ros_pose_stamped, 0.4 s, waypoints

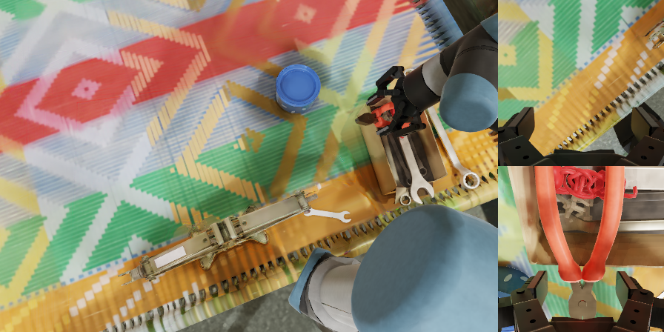R 392 -463 118, 6 40 -91, -99 13 0, 60. L 326 302 305, -1 -1 -100, -67 -74 2, 85. Camera 211 -94 888, 23 -9 -97, -37 -93 0
right_pose: {position: {x: 0.3920, y: -0.4630, z: 0.1177}, orientation: {x: -0.646, y: 0.735, z: 0.135, w: 0.156}}
right_gripper: {position: 0.0598}
left_pose: {position: {x: 0.3263, y: 0.3022, z: 0.3050}, orientation: {x: 0.933, y: -0.359, z: -0.004, w: 0.009}}
left_gripper: {position: 0.0849}

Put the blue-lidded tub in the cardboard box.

right_pose: {position: {x: 0.3920, y: -0.4630, z: 0.1818}, orientation: {x: -0.646, y: 0.734, z: 0.136, w: 0.157}}
right_gripper: {position: 0.0599}
left_pose: {position: {x: 0.3263, y: 0.3023, z: 0.3049}, orientation: {x: 0.933, y: -0.359, z: -0.004, w: 0.009}}
